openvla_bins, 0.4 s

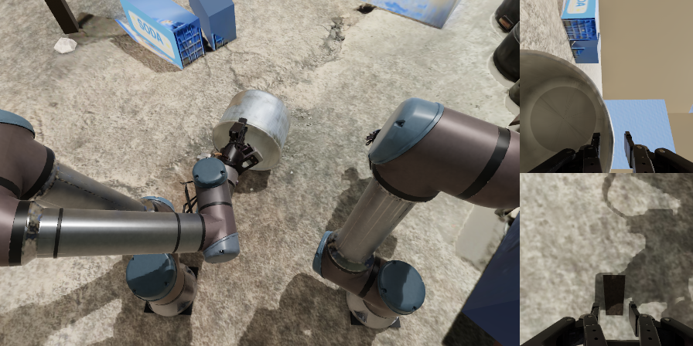R 446 0 1081, 1 59 81, -100 -1 1, 40. L -51 -145 897, 25 -82 52, 2 -54 -84, 33. Camera 944, 1 -53 -85

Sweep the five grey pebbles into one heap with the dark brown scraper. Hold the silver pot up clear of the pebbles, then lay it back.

128 130 131 128 128 128 109 130 123 131 128 128 128 91
